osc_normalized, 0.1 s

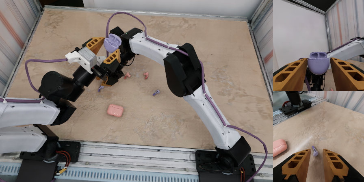R 284 167 42, -51 65 -56, 78 62 0, 28. L 259 106 281, 72 -59 36, -59 -80 -13, 49. Camera -125 8 716, 48 1 -87, 6 -100 2

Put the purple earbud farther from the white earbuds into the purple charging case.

[-0.003, 0.000, -0.007, 0.002, 0.002, 0.008, 0.39, 0.000, 0.000, 0.000, 0.000, 0.000, 0.000, 0.03]
